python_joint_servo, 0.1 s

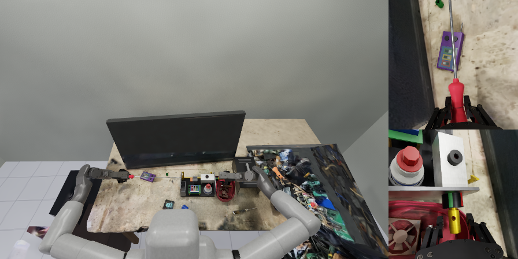R joints 103 65 -126 -89 37 -7 37, 493 -244 79, 36 57 -74, 90 -2 43, 39. L joints -72 74 76 -75 -21 -13 -65, 501 383 96, 35 -48 -80, -91 3 -41, 21. Camera -82 -40 1149, 70 -2 -72, -2 -100 1
right.servo_j([1.802, 1.140, -2.192, -1.560, 0.643, -0.130, 0.638])
right.gripper.move(0.039)
left.servo_j([-1.255, 1.288, 1.329, -1.303, -0.371, -0.232, -1.132])
left.gripper.move(0.021)

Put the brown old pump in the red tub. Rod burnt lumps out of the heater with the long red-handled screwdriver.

right.servo_j([1.797, 1.137, -2.194, -1.557, 0.642, -0.132, 0.634])
right.gripper.move(0.000)
left.servo_j([-1.252, 1.288, 1.332, -1.325, -0.370, -0.215, -1.122])
left.gripper.move(0.000)
